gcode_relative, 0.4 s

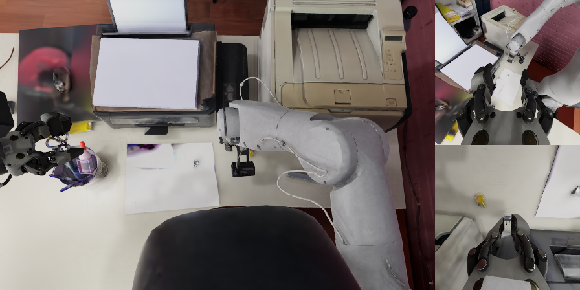R 417 -58 39, 0 -1 -100, -4 100 -1, 14. L 344 272 457, 38 -85 -36, -88 -46 16, 55. Camera 188 5 1017, 23 -1 -97, -4 -100 0

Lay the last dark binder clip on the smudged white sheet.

T1 G91 G1 X-87.5 Y108.2 Z-9.5 A-0.1 B0.3 C12.9 S0.0
T2 G91 G1 X0.0 Y0.0 Z0.0 A0.0 B0.0 C0.0 S55.7
